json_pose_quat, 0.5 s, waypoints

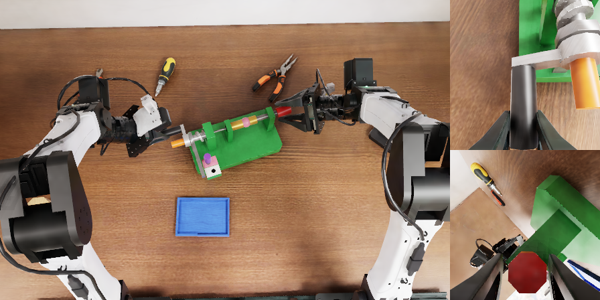R 443 -108 84, 17 88 -43, -68 -21 -70, 37. L 397 178 66, 22 -67 -71, -96 -30 -1, 19. Camera 39 34 883, 36 0 -93, -2 -100 -1
{"right": {"position": [0.443, -0.108, 0.084], "rotation": [0.517, -0.768, 0.356, 0.128], "gripper": 0.037}, "left": {"position": [0.397, 0.178, 0.066], "rotation": [0.224, 0.742, -0.550, 0.312], "gripper": 0.019}}

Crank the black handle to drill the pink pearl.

{"right": {"gripper": 0.038}, "left": {"position": [0.371, 0.172, 0.033], "rotation": [0.228, 0.743, -0.548, 0.309], "gripper": 0.005}}
